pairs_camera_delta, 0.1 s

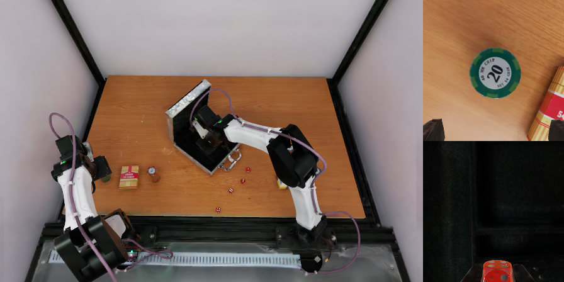R -23 16 1013, -28 24 93, 68 -63 37, 14. L -404 110 894, -18 16 97, 88 -41 23, 58. Camera 934, -1 -52 -85

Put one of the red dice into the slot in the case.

R: position x=-8 y=-8 z=+3 rotation rx=+0.0 ry=-1.0 rz=-0.5 grip=-14 | L: position x=+0 y=+0 z=+0 grip=+1
